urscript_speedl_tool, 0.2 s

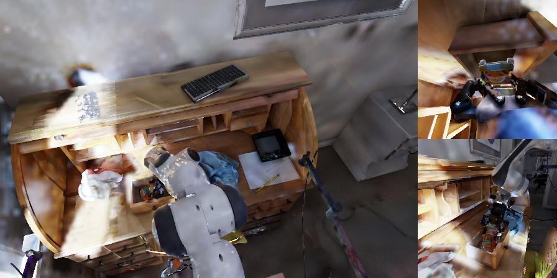R -271 1066 491, -63 77 -9, 11 -2 -99, 65. Camera 1334, 0 80 60, 100 -1 0

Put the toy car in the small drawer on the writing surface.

speedl(in_tool([0.000, 0.000, 0.000, 0.00, 0.00, 0.00]), a=5)
rq_move(179)
